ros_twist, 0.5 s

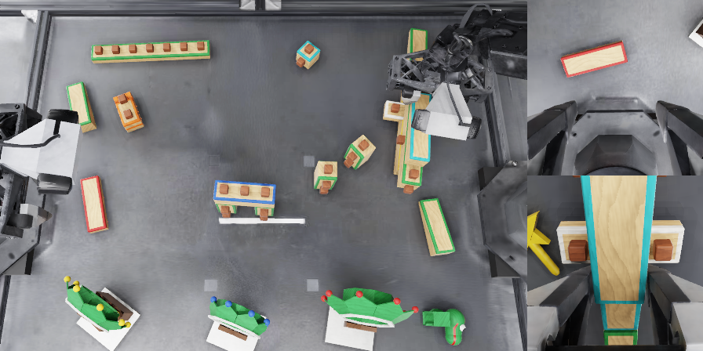R 199 -269 66, 2 0 -100, 14 99 0, 31. L -1 276 213, -1 -13 -99, -100 0 1, 56. Camera -156 -1 806, 29 0 -96, 0 -100 0

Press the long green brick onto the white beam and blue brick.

right_twist: {linear: {x: 0.000, y: 0.000, z: -0.004}, angular: {x: -0.06, y: 0.01, z: 0.00}}
right_gripper: {position: 0.000}
left_twist: {linear: {x: 0.000, y: 0.000, z: 0.000}, angular: {x: 0.00, y: 0.00, z: 0.00}}
left_gripper: {position: 0.057}
